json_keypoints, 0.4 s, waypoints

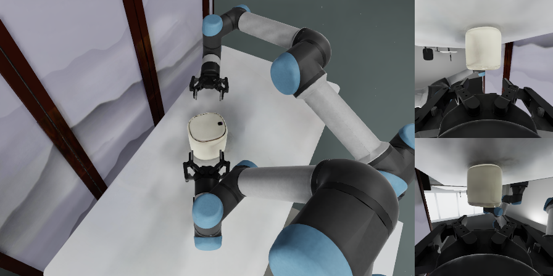R 677 -149 147, -43 90 -1, -90 -43 0, 85. L 567 62 147, 50 -87 0, 87 50 0, 85. Camera 296 522 1017, 28 -49 -83, -87 -48 -1
{"right": {"points": [728.0, -257.6, 147.9, 724.2, -126.7, 147.3, 629.3, -171.5, 147.1]}, "left": {"points": [506.9, 165.7, 147.4, 612.5, 88.2, 147.4, 521.7, 35.6, 147.2]}}

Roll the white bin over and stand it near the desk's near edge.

{"right": {"points": [731.3, -251.1, 124.2, 705.3, -129.7, 123.7, 648.3, -158.7, 123.6]}, "left": {"points": [505.8, 162.1, 124.5, 594.2, 74.9, 124.8, 539.0, 42.4, 124.6]}}
